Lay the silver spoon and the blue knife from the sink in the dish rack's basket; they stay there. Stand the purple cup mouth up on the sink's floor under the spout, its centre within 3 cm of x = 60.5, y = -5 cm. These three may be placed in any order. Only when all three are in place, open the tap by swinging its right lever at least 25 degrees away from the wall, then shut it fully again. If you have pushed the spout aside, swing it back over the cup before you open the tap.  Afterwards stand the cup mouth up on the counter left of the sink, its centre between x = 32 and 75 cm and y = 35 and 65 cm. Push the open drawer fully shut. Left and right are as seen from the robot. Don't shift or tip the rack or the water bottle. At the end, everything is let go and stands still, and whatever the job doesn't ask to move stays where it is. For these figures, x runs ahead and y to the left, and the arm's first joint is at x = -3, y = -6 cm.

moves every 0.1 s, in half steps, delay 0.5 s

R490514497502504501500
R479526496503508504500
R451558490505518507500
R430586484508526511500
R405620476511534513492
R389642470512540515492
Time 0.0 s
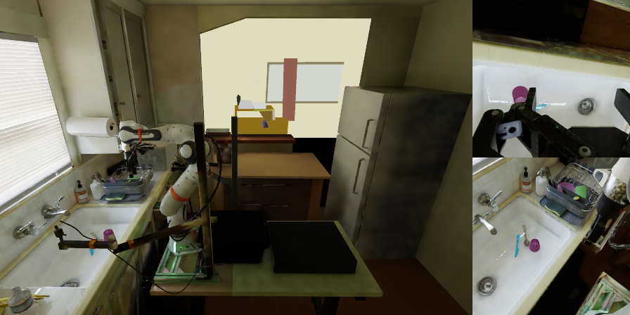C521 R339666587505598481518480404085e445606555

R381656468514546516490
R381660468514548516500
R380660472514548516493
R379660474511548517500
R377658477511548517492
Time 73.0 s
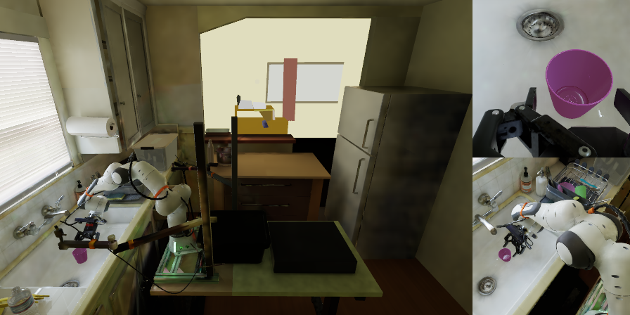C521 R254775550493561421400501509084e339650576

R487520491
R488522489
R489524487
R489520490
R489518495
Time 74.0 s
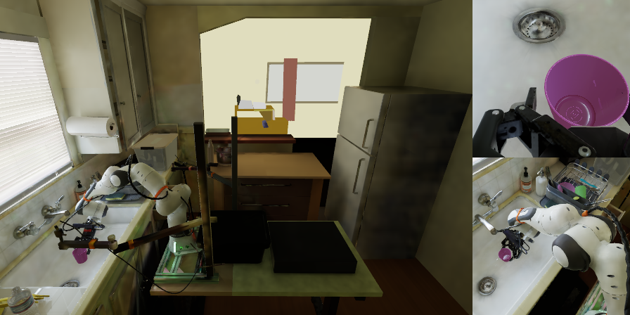C521 R253781543493561421401502510084e337653574

R496508500
R497506501
R499502502
hold
hold
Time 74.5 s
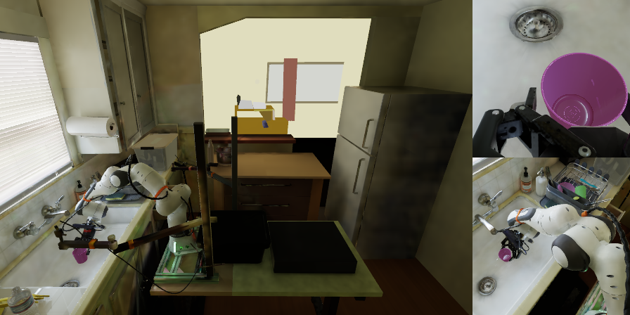C521 R252782543492561421401501512084e337654574

R500498500500500500460
R502500501498500499460
R502500501498500499460
R502500501499500497460
R502500501499500497460
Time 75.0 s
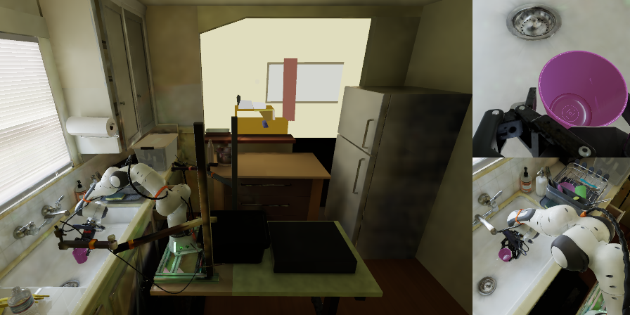C521 R252783543491562422401500512084e337654573

R502500501499500497460
hold
hold
hold
hold
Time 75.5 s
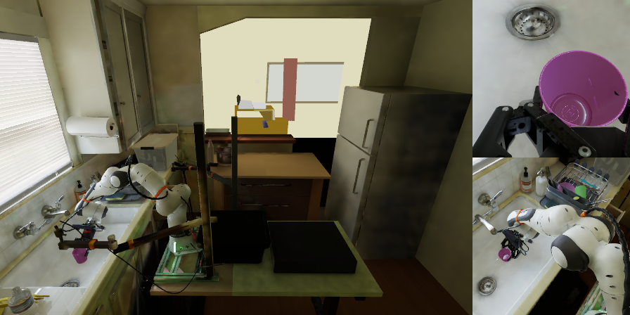C521 R252783543490561422401500512072e337654573

R505492498
R508484497
R528460490
R545436483
R579402464
R607372449
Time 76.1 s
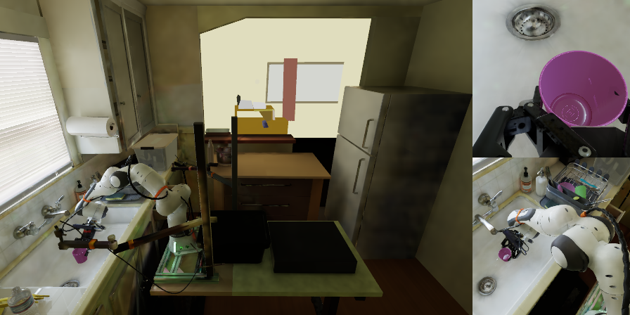C521 R252783543491561421401500512072e337654573

R635358430
R653354417
R665360407506498505490
R667368404509498505490
R659378393511496505490
R648384387511496505490
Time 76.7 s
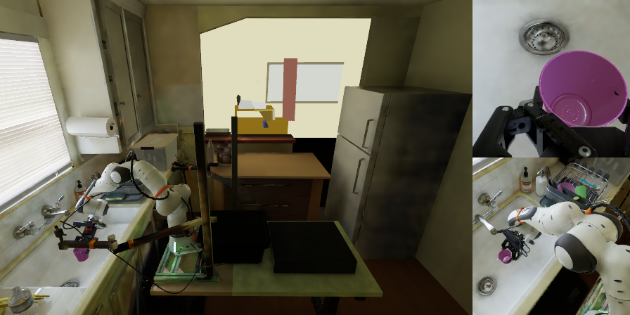C521 R258773539492560420401503512072e341644571

R630392374511494505490
R618398367511492505490
R606402363512492504490
R598406362512494504490
R590418360512494504490
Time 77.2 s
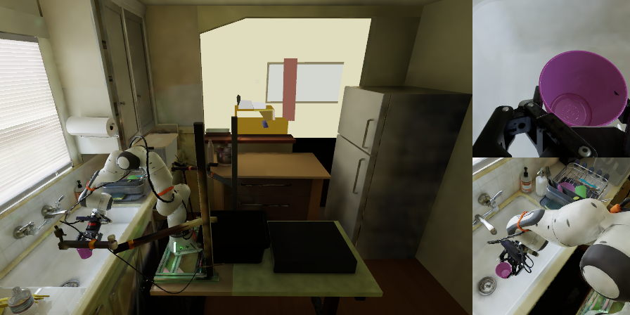C521 R280750519493558419401503511072e358619562

R585428361512496504490
R573456358510496503490
R563478355510496503490
R551506349510496503490
R540526343508496502490
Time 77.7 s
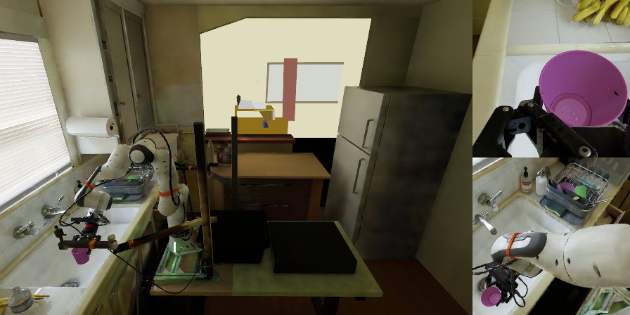C521 R296732490498558418400502504072e376606550

R526540345506496501490
R516554351504496500490
R503564380
R495570405
R489566443
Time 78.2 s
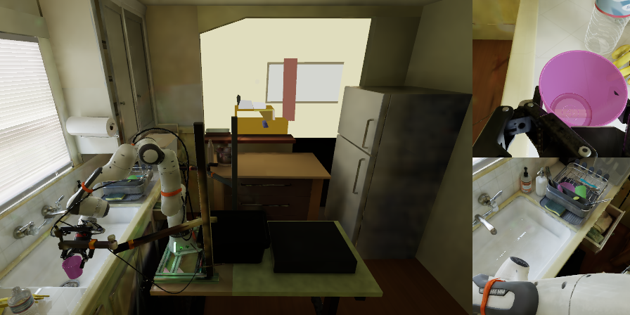C521 R308724459502559420400501499072e385603541

R487560469
R489544487504500506490
R490530497503498508490
R494514499503498508490
R496506503503500508490
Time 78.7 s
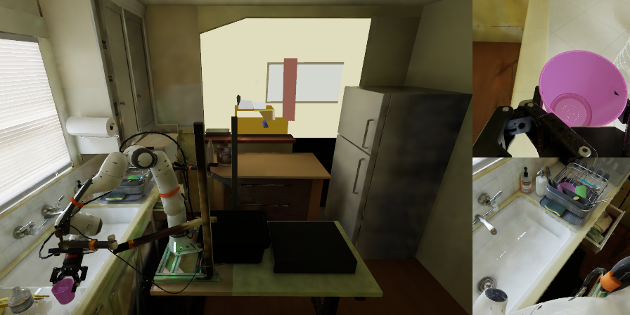C521 R313731434505561421400503496072e375608534

R499506506504500506514
R501506507505500507513
R501506507505498507513
R502504505504498506506
R505502503
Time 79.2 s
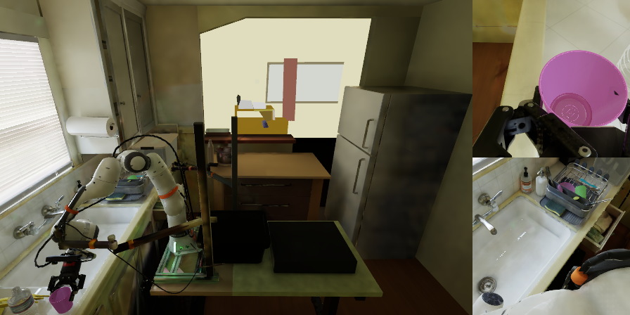C521 R312737431505560420400504496072e367613531

R505502503
R505502503
R503502504
R503500504
hold
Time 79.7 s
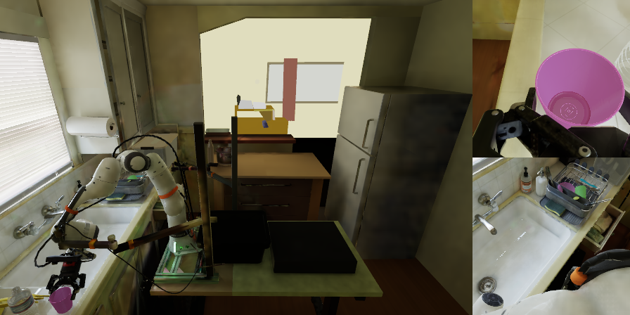C521 R311738431504561421400501496085e367613531

hold
hold
hold
hold
hold
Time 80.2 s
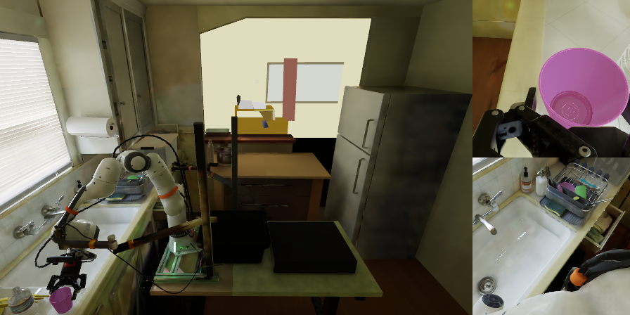C521 R312738431504562421400500495085e367613531

hold
R503496504
R505494507
R509486518
R513476527
R516458544
R518442557
R515424580500498500500
R513412597504494497500
R510416624515484497500
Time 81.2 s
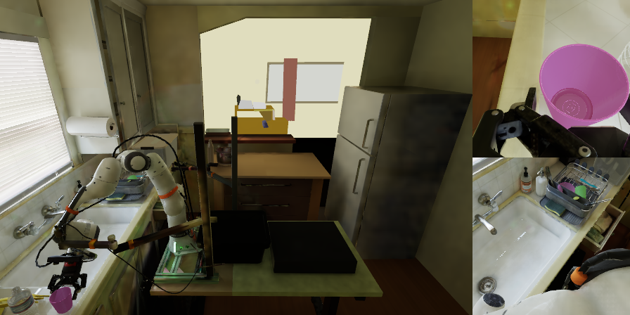C521 R312739432504562421400500496085e368612532

R507424643522474496500
R507448661537460494500
R504472671547448492500
R499494677554440492500
R489504674556438491500
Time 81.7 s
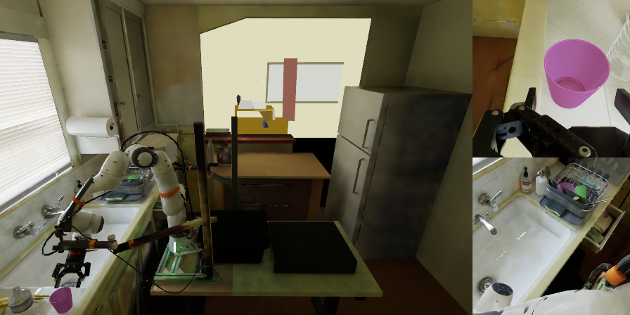C521 R312730443504562421400499494085e377606536

R485510674554442492494
R483514673549446492494
R490518677538460492482
R494520682526470493487
R503520691514480494471
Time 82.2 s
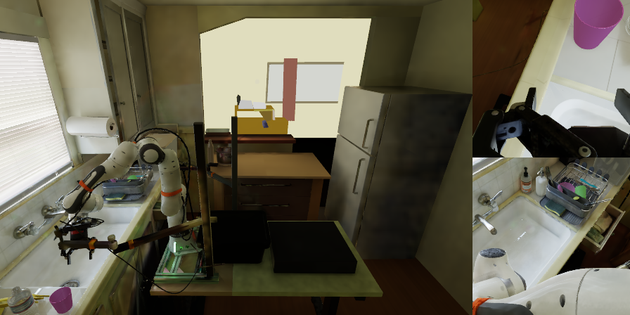C521 R312723474525578443407504464085e387602542

R511518697507486495480
R520518701504488497464
R527516701504490497472
R533512699503490499463
R536508696503490499472
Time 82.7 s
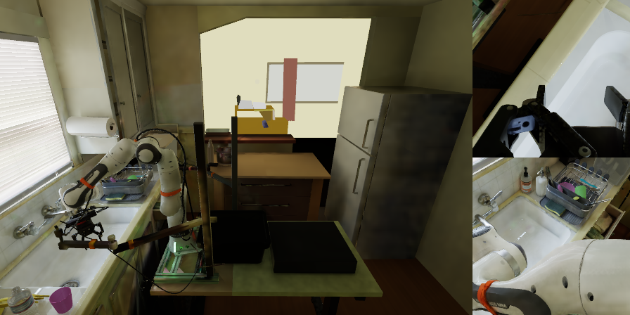C521 R311726506539588474421517441066e384603546

R547504693503492499472
R556504688504492497480
R570502682505492498487
R581500679508492497500
R592500675508492497500
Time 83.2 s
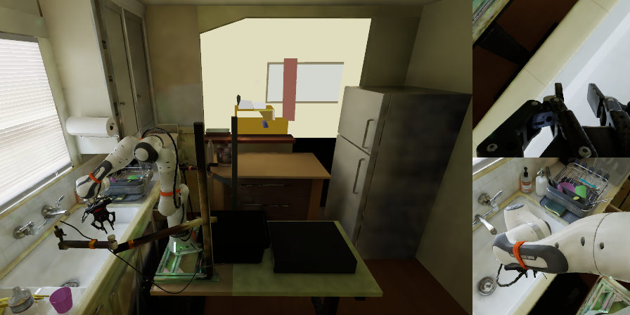C521 R313731543541588476425518437026e384603552

R597498674507494499500
R600502673510494503500
R600506673511492505500
R600518668516490513500
R600530664520488517500
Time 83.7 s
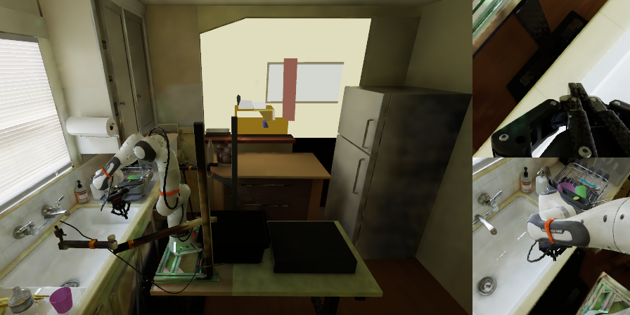C521 R323734578542588477427518435000e386603559

R604542657523486525500
R606552651527486530500
R600550634526486532500
R592546619526486529500
R569532589520488522500
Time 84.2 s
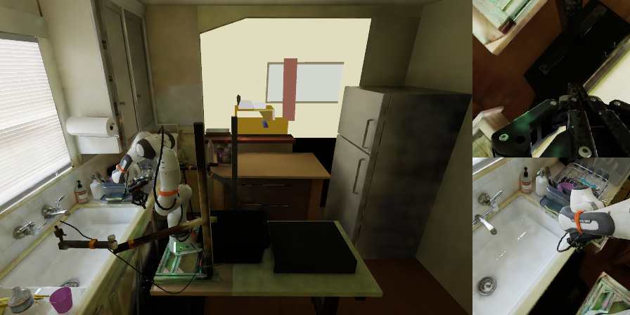C521 R341736610540590482428518433000e390602564

R547522567516488517500
R524510541512490508500
R509504527507492504500
R502502519506494501500
R501500516504496500500
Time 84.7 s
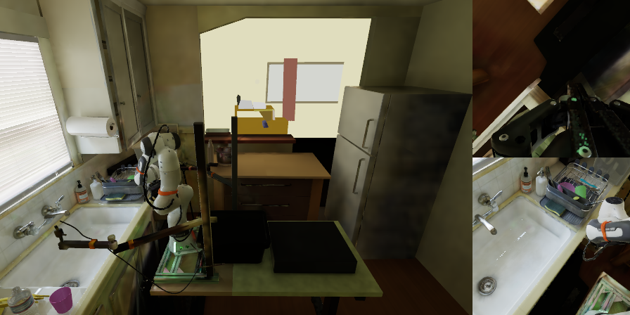C521 R360747637523597497429514432000e395602568

R503500515504496500500
R503502515
R504502513
R504502509
R502502505
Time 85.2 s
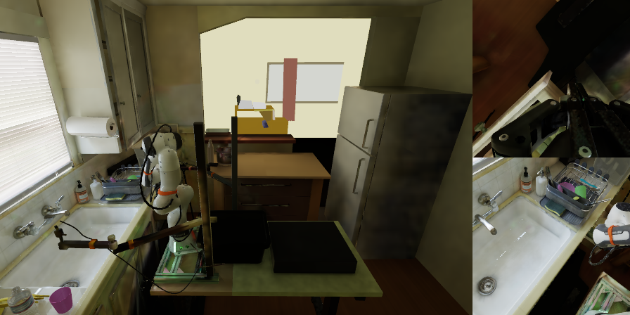C521 R364749642517599501430513430000e396602569

hold
hold
hold
hold
hold
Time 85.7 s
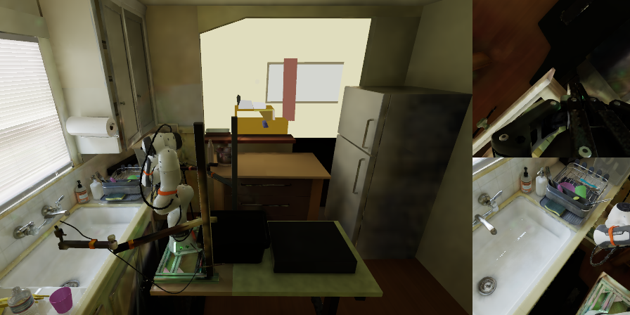C521 R364749643517599503431514429000e396602570

R513516509500498504500
R528532519501494512500
R545552526500490518500
R560566528499490524500
R565572531500490527500
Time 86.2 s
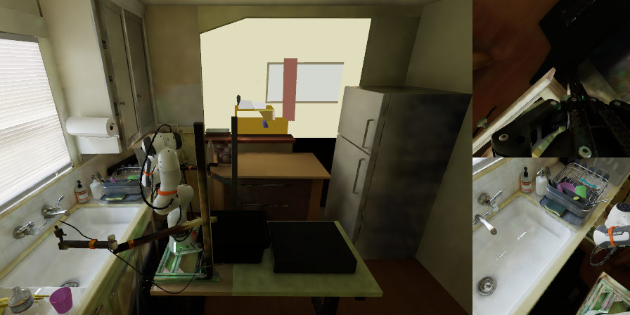C521 R364749643517598503431514429000e396602570

R552556525499492520500
R548558525499490520500
R541560526500488522500
R542566533500486527500
R534552531501490521500
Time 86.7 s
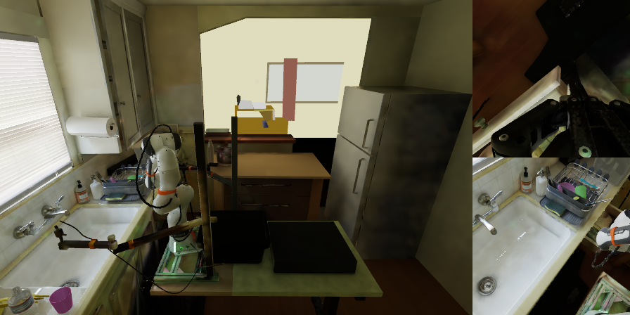C521 R370756648507600505434508425000e394604575

R517562536497488523500
R500572538495486527500
R488568537495486527500
R478578538492486532500
R466584539489484535500
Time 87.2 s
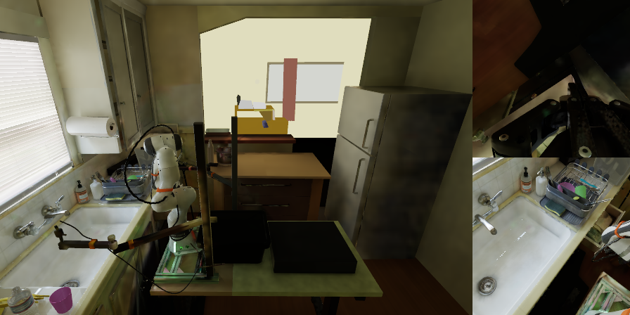C521 R381766652493600504439499421000e393609586

R450564533490488533500
R438544529494494529500
R427520519497498523500
R420504511499500520500
R418494507498500517500
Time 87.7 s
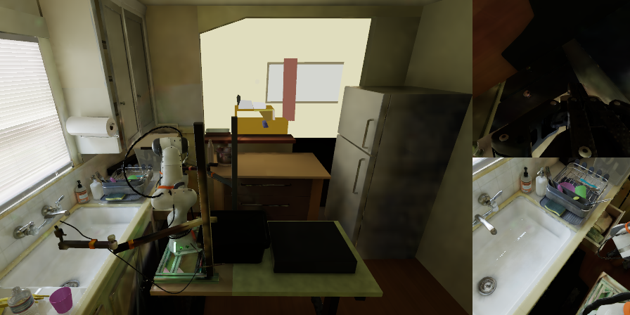C521 R384778656481598500448490415000e400617600

R421490504498502517500
R419492505499502520500
R412492504499504524500
R391492502498504530500
R375492503498502535500
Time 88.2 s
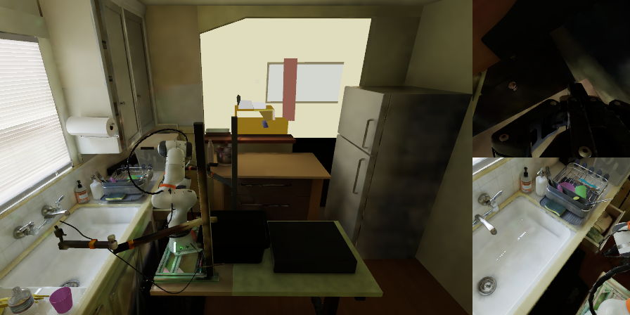C521 R377786659470595496453482413000e404625609

R390492504498502530500
R384490503497502532500
R386490502496502534500
R395488502497502532500
R400488502498502530500
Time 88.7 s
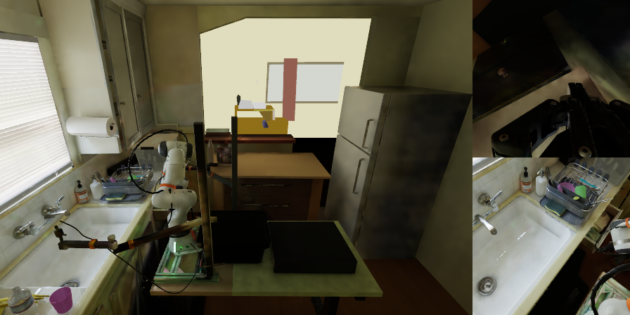C521 R366786660463593497454479414000e404627611

R409488503498502526500
R415486503497502523500
R431486503497502519500
R437486504498502517500
R442486504499502515500
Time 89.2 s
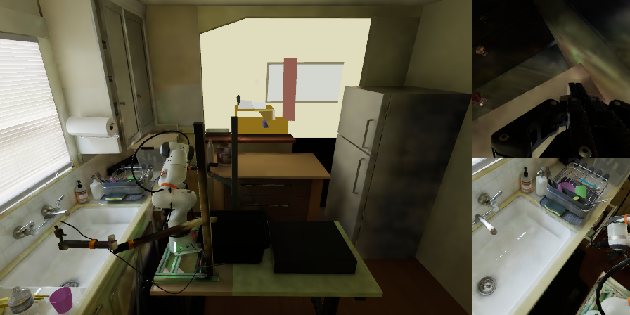C521 R352786660452587497457473414000e405630614

R444486505499502515500
R444484505498502513500
R448484505498500513500
R446484504498502513500
R446484504498502513500
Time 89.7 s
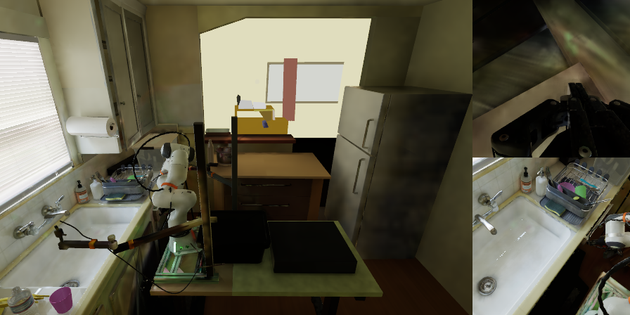C521 R344787659447585497459470414000e405633616

R446484504498502513500
R451484504499502511500
R455484504499502511500
R458484503499502511500
R460484504499502511500
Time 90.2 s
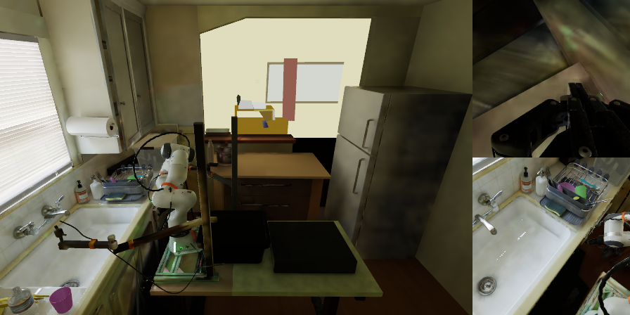C521 R341787659445584496459470414000e405634617

R461484505500502509500
R464484504500502509500
R473486504499500506500
R485490503
R487492503
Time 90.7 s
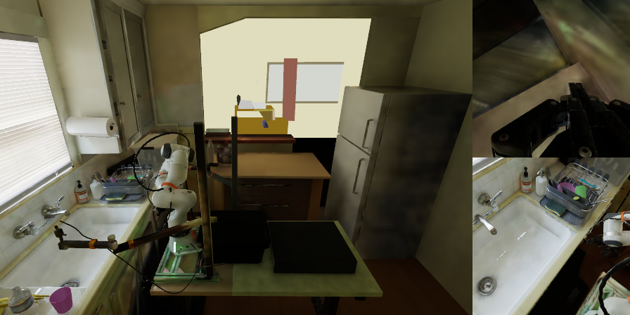C521 R339787659445583496460469414000e404635617

R487492503
R487492503
R487492503
R487492503
R487492503
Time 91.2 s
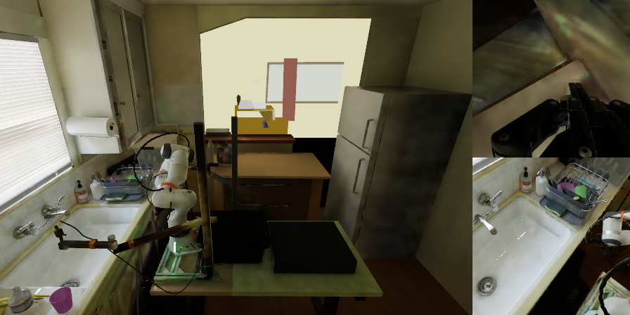C521 R336786660443582497459468414000e404635617

R487492503
R487492503
R487492503
R487492503
R500490500
R512488499498500499500
R539478491499500493514
R568466481498500486507
R603438461499498475533
R632412440498498465525
R637386422498498461540
R629370411498500461540
R607380415498502465540
R589400424499502470540
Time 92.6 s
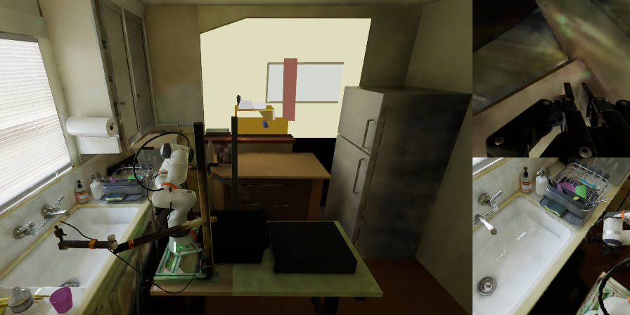C521 R338785660444583497459469414011e404632615

R570434444499504479540
R555464459498504486532
R546484472497504489524
R542494479497504492516
R538496483497504492507
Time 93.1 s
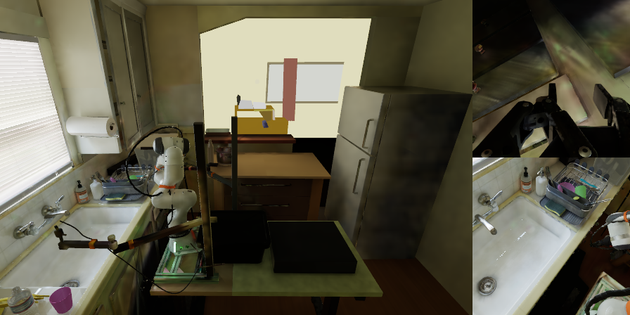C521 R354769652459591496457477413048e400615598

R534494486496504494500
R528492490498502495500
R517490493
R507492495
R502496496
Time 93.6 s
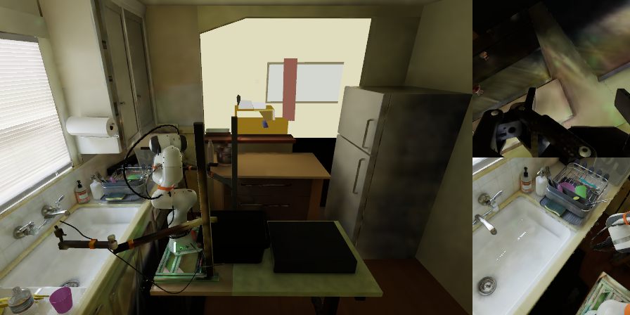C521 R358763647463593496455479413085e399609588

hold
hold
R498504504
R498504504
R498504504
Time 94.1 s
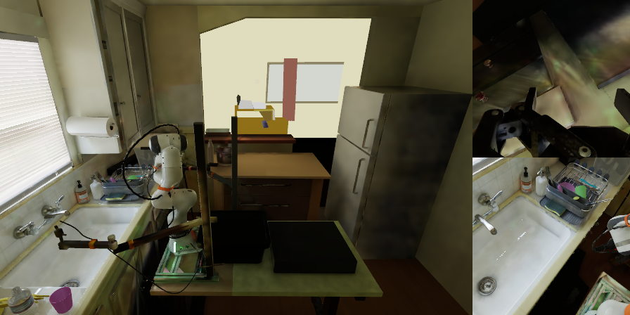C521 R362762646466594496454480414085e400608586

R498504504
R498504504
R498504504
R498504504
R498504504
R498504504
R498504504
R498502504
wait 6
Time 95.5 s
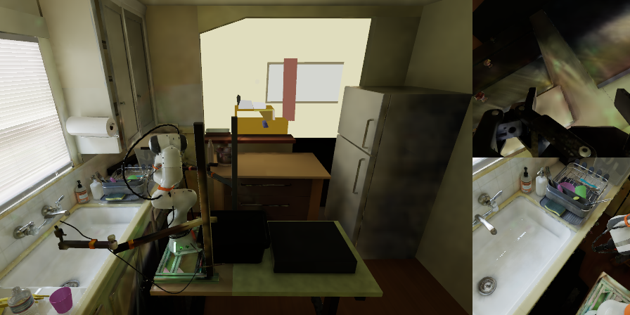C521 R362763646466594496454479414085e400608586

done
